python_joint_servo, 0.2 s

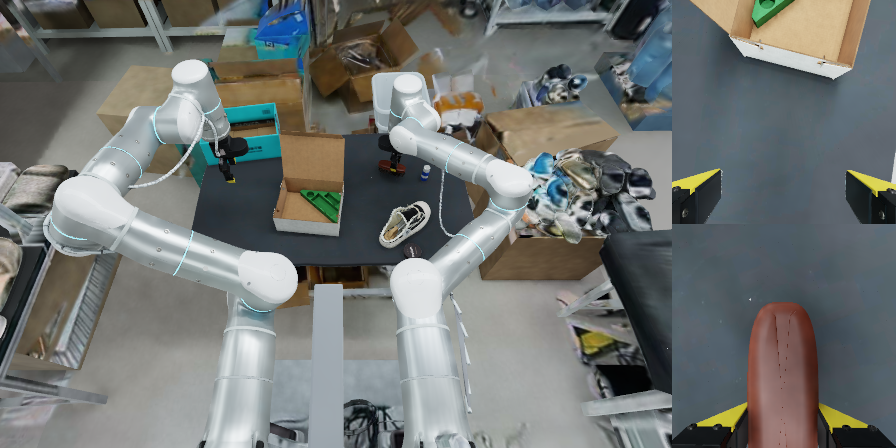R joints -10 51 -4 93 -83 10 64, 921 -252 82, -1 -1 -100, 93 -37 0, 43. L joints 127 86 8 96 54 14 -11, 739 392 270, 0 0 -100, -99 -12 0, 85. Camera -117 -18 1266, 53 2 -85, 0 -100 -2
right.servo_j([-0.183, 0.896, -0.065, 1.632, -1.449, 0.175, 1.125])
right.gripper.move(0.043)
left.servo_j([2.208, 1.497, 0.133, 1.674, 0.939, 0.240, -0.199])
left.gripper.move(0.085)

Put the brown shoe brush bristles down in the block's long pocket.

right.servo_j([-0.193, 0.916, -0.031, 1.663, -1.442, 0.163, 1.147])
right.gripper.move(0.000)
